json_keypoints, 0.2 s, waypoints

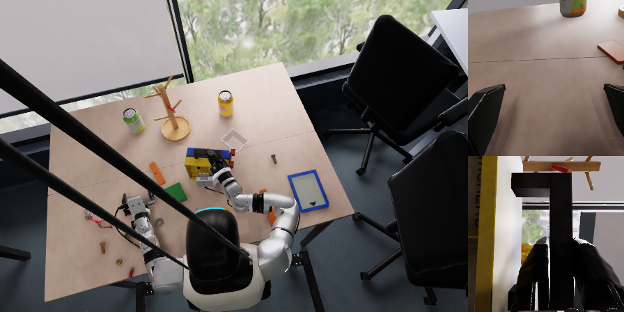R 390 15 163, 91 42 -1, 1 0 100, 16. L 329 312 22, 95 26 -15, 25 -96 -10, 82. Camera -87 -39 1041, 46 -3 -89, -11 -99 -2
{"right": {"points": [281.1, -34.8, 164.0, 389.8, 15.4, 144.7, 390.2, 15.5, 180.7]}, "left": {"points": [214.5, 280.5, 40.3, 341.5, 262.7, 16.9, 316.3, 360.8, 27.3]}}

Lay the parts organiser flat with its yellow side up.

{"right": {"points": [284.5, -34.7, 186.5, 393.6, 12.9, 168.1, 395.3, 12.6, 188.0]}}
